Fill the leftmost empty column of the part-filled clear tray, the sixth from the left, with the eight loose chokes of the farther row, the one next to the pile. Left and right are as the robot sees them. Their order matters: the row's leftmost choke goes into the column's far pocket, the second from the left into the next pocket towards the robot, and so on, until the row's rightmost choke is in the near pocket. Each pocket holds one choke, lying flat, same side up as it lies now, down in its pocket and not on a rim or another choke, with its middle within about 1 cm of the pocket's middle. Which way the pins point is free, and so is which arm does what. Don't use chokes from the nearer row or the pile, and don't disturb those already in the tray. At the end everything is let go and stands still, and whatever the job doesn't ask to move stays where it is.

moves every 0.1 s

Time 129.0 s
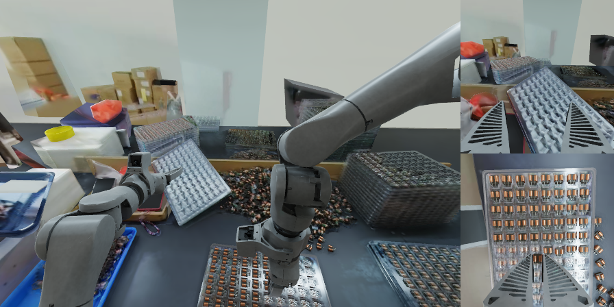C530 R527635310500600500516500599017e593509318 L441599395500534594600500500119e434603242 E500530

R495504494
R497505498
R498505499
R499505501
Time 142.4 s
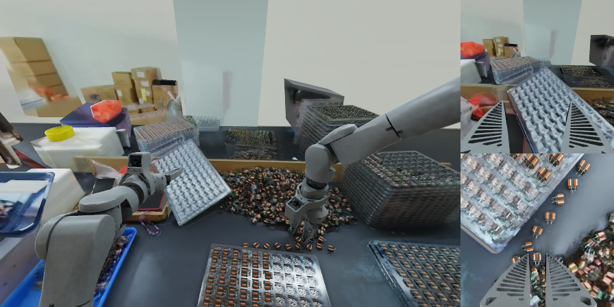C530 R562646355500600499447501585029e611510307 L441599395500534594600500500119e434603242 E500530

R502502500
R502501500500499500486
R502501500500499500486
R502501500500500500493
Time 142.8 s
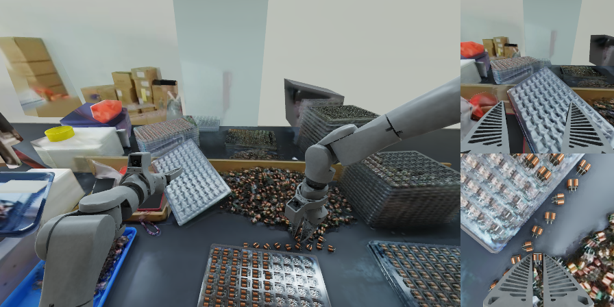C530 R562647356500600499446500584017e611510307 L441599395500534594600500500119e434603242 E500530

R502501500
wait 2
R501493500
R500485500
R498477498
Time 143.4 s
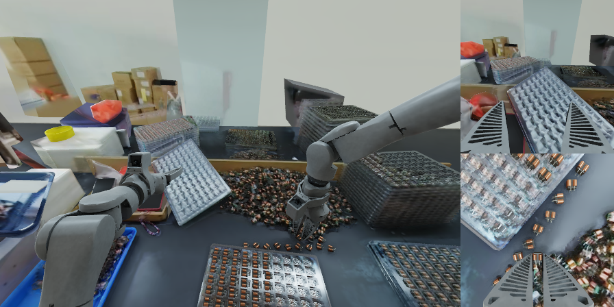C530 R563643355500600499446501584017e611508305 L441599395500534594600500500119e434603242 E500530

R496473495500502500500
R491475489500505500500
R487479484500507500500
R482485477500509500500
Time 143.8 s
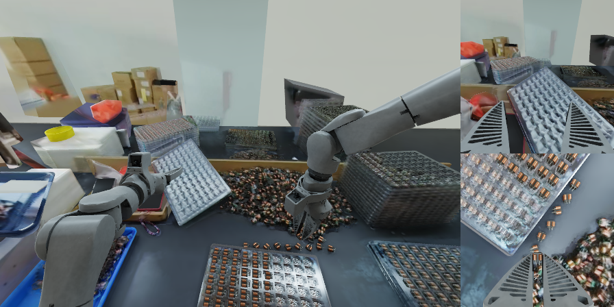C530 R559635349500600498453502588017e612503303 L441599395500534594600500500119e434603242 E500530

R480491473501510500500e502500498
R485495480501507500500e503503499
R486499477500508500500
R481500472500510501500
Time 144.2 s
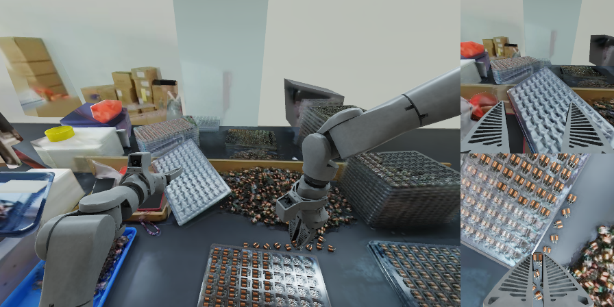C530 R552633340500600500465500594017e612504304 L441599395500534594600500500119e434603242 E500530

R483501472499509500500
R484501471499509500500
R482501469499510500500
R485502470499509499500
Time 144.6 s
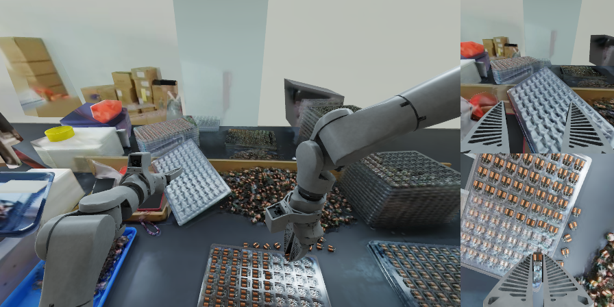C530 R544633330499600500479500598017e610508307 L441599395500534594600500500119e434603242 E500530

R485503470499509499500
R483502467499510499500
R486503470499508499500
R486504470499508499500
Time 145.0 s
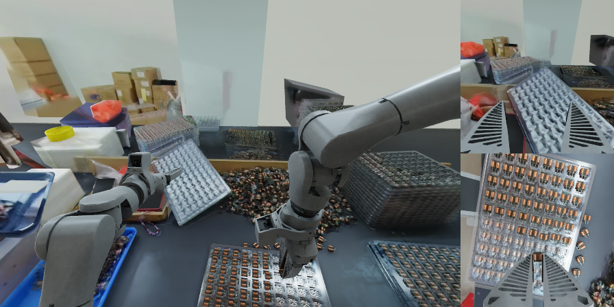C530 R537633319499600500494500600017e605515312 L441599395500534594600500500119e434603242 E500530

R482502468499510500500e479493514
R483501473499508500500e478482512
R482498485502507500500
R485500484501507500500
